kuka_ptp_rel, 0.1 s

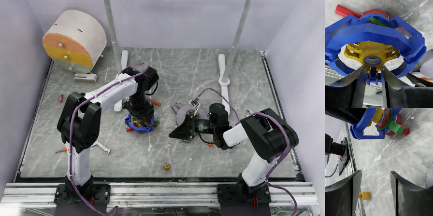R joints 24 100 23 55 -52 35, 230 -41 69, 20 95 -24, 55 -31 -78, 49. L joints -34 111 88 -69 1 -73, 266 80 87, -4 -1 -100, 63 -77 -2, 24. Camera -175 42 954, 51 -4 -86, -1 -100 4

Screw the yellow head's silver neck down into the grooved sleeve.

R: GRIP(49.3)
L: PTP_REL {A1 0.02, A2 0.03, A3 -0.07, A4 0.10, A5 0.00, A6 0.02}
L: GRIP(0.0)
